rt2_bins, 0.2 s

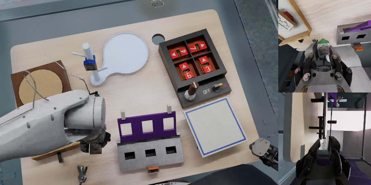R 202 -349 63, 73 68 -7, 5 5 100, 23. L 302 137 108, -13 3 -99, -19 -98 0, 36. Camera 128 39 1029, 32 -7 -95, -21 -98 0

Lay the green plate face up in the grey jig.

0 128 128 128 128 128 128 206 118 107 127 125 107 132 255
